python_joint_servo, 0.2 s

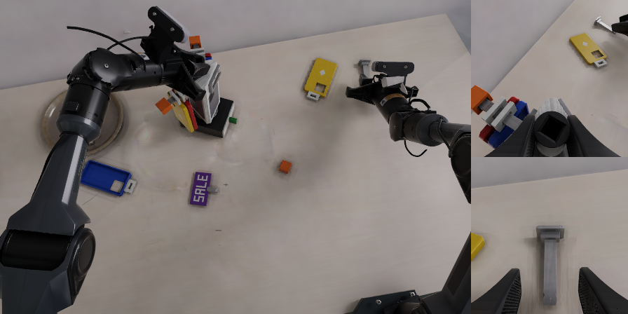R joints -23 131 -68 -5 -28 3, 543 -435 38, 85 -17 -50, -20 -98 -1, 43. L joints -19 139 -130 -46 52 60, 545 -7 214, 39 -71 -59, -88 -48 -1, 24. Camera 116 11 764, 37 -8 -92, -21 -98 0
right.servo_j([-0.396, 2.285, -1.185, -0.093, -0.481, 0.055])
right.gripper.move(0.043)
left.servo_j([-0.334, 2.418, -2.263, -0.809, 0.912, 1.049])
left.gripper.move(0.024)

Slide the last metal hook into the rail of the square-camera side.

right.servo_j([-0.383, 2.345, -1.285, -0.057, -0.442, 0.036])
right.gripper.move(0.034)
left.gripper.move(0.000)
